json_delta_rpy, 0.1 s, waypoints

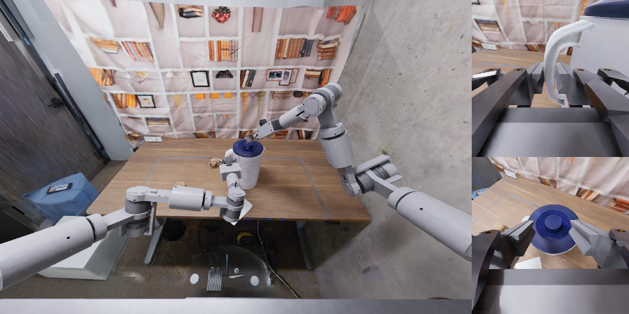R 736 -85 348, 61 36 -70, 49 -87 -1, 55. L 758 46 201, 93 14 -35, 16 -99 3, 16. Base. Camera 102 1 755, 77 0 -63, 0 -100 0

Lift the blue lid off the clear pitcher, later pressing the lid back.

{"right": {"position": {"x": 20.5, "y": 6.7, "z": -24.2}, "rotation": {"roll": 0.4, "pitch": 0.2, "yaw": 0.0}, "grip": 0.80}, "left": {"position": {"x": -0.3, "y": -0.1, "z": 0.0}, "rotation": {"roll": 0.2, "pitch": 0.1, "yaw": 0.0}, "grip": 0.00}, "base": {"forward": -0.1, "left": 0.0, "turn_left": 0.0}}
